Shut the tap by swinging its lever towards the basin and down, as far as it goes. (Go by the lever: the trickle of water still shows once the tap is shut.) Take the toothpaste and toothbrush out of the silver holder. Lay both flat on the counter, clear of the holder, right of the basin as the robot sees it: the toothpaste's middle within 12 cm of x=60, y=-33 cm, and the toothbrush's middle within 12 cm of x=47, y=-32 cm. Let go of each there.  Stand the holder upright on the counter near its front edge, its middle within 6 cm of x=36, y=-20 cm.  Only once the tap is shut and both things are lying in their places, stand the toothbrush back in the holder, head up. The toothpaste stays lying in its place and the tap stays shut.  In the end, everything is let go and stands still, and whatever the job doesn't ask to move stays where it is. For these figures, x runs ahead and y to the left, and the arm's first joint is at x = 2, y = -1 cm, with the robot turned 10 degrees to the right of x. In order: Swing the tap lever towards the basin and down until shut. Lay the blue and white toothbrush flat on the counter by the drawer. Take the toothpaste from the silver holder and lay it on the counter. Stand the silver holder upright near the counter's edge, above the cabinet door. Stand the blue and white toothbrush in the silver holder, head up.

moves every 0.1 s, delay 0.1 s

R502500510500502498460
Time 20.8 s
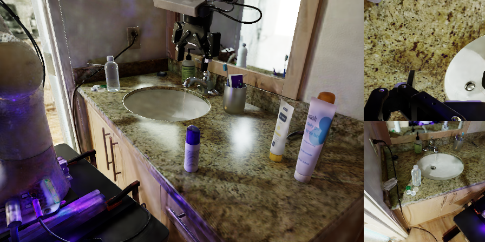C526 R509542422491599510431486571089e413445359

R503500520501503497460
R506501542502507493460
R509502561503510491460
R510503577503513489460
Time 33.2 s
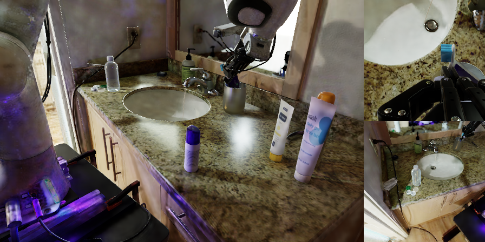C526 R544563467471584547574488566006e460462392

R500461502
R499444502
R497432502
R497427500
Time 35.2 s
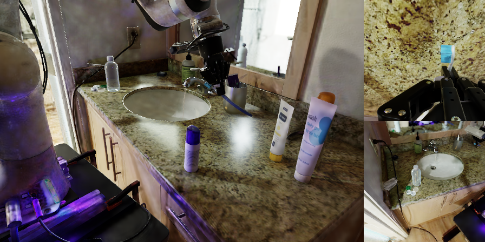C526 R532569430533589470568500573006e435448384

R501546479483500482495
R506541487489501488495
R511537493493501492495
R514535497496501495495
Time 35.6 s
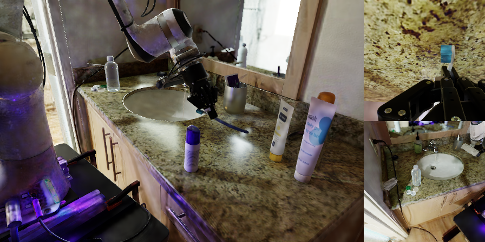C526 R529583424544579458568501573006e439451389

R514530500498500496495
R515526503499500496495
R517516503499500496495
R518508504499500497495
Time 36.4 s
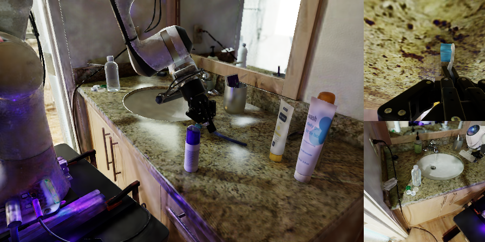C526 R529592423545578456569501573008e444454395

R513502503499500498521
R509501502499500498511
R505500501
hold
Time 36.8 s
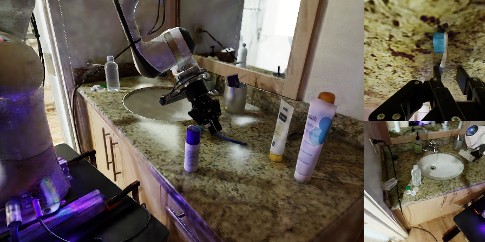C526 R532593424546577456569500573029e445455396

hold
R499498499
R499498498
R499498498
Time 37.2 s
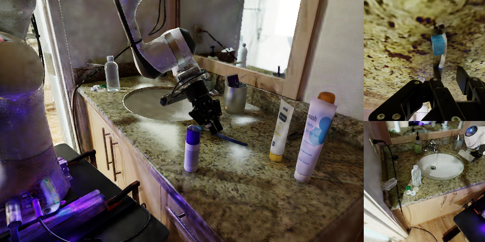C526 R532593424547576456569500573029e446455396

R499498498
R499498498
R499498499
R499498499
R499498499
R499498499
R499498499
R499498499
R499498499
R499498500
R498499500
hold
R498500499
R498500499
hold
R499491499
R499483500
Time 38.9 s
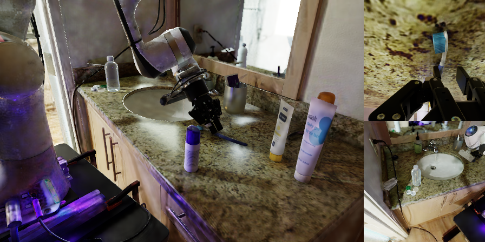C526 R532592424547576456569500573029e444455396

R499463504
R498447508500499502500
R496441527497493505500
R496441545495487507500
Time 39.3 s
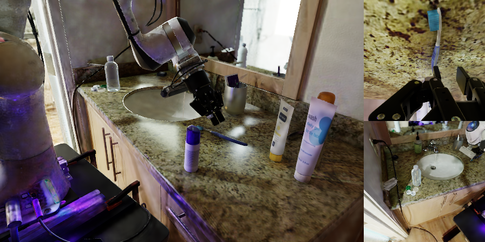C526 R533580426548576456568500573029e440452393

R496447561492484508500
R497455569491483509500
R500461573490482510500
R503465574490482511500
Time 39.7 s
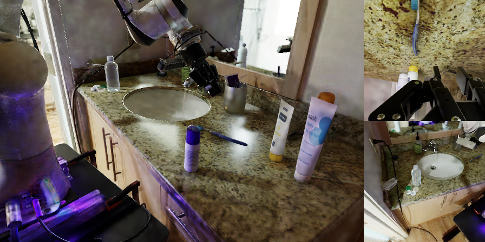C526 R531562444552575459554509584029e435450391

R506467575490483511500
R508469576490483511500
R519480574490483511500
R530491572490483511500
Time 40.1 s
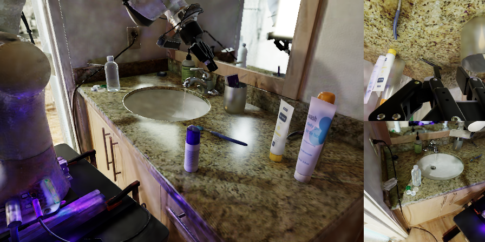C526 R531548464555575462536520591029e435452397

R540506559491486510500
R545517548492489509500
R540522536494493508500
R534521527495495507500
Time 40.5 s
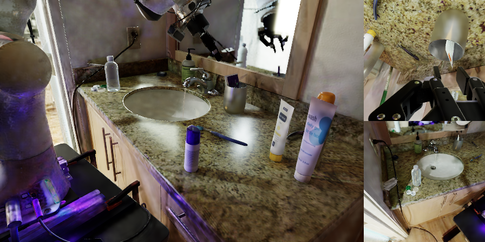C526 R540547477556574463522529593029e441458405

R524516519497497506500
R515512513499498505500
R509509510499499505500
R506508507500500504500
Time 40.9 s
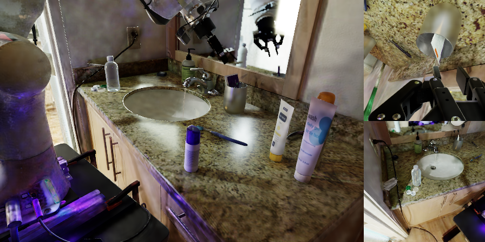C526 R545549480556574463520532593029e445462410

R506509506500500504500
R505510506500500504500
R506509505500500504500
R505507504
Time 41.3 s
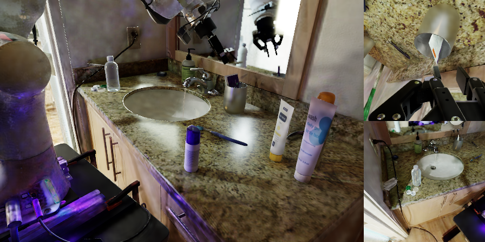C526 R545550481553576463519532593029e446463411

R504504502
hold
hold
R498498500
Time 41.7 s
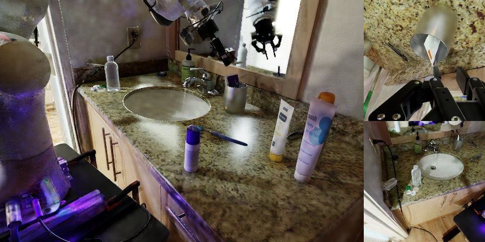C526 R547551482552577463518532593029e447464412

R497498499
R497499499
R497499499
R497499499
R497499499
R498499499
R498499499
R498499498
R498499498
R499499498
R499499498
R499499498
R499500499
hold
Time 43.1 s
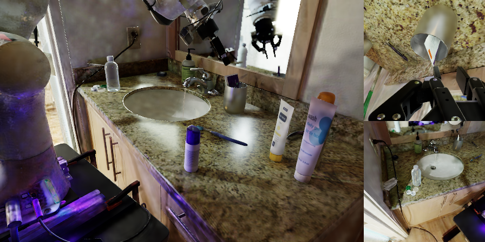C526 R546551482552577463518532593029e447464412

hold
hold
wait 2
R499499497501496501500
R497498494503492503500
